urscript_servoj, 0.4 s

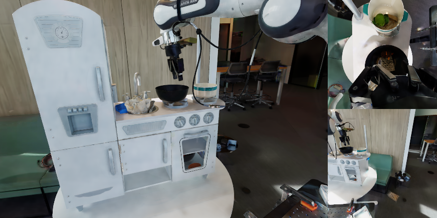R joints 4 34 9 -56 -14 86 -68, 695 78 401, -4 -16 -99, -98 18 1, 66. Camera -4 536 518, 84 -45 -31, -48 -88 -3
servoj([0.0727, 0.5921, 0.1655, -0.9823, -0.2384, 1.5054, -1.1932])
rq_move(66)

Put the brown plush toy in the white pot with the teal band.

servoj([0.0707, 0.6177, 0.1773, -0.9486, -0.2600, 1.5043, -1.1932])
rq_move(67)
